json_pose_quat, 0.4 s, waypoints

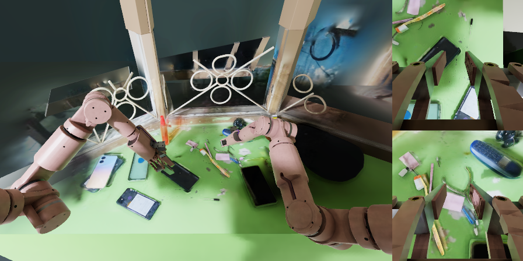R 668 -143 88, 57 14 -81, 24 -97 0, 36. L 484 99 150, 3 -50 -87, -100 -6 0, 30. Base. Camera 59 1 700, 75 0 -66, 0 -100 0
{"right": {"position": [0.668, -0.143, 0.088], "rotation": [0.038, -0.943, -0.117, -0.309], "gripper": 0.036}, "left": {"position": [0.484, 0.099, 0.150], "rotation": [0.179, 0.703, -0.662, 0.188], "gripper": 0.030}, "base": [0.000, 0.000, 0.000]}

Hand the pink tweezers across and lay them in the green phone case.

{"right": {"rotation": [0.041, -0.945, -0.114, -0.305], "gripper": 0.035}, "left": {"rotation": [0.181, 0.706, -0.659, 0.188], "gripper": 0.029}, "base": [0.000, 0.019, 0.000]}
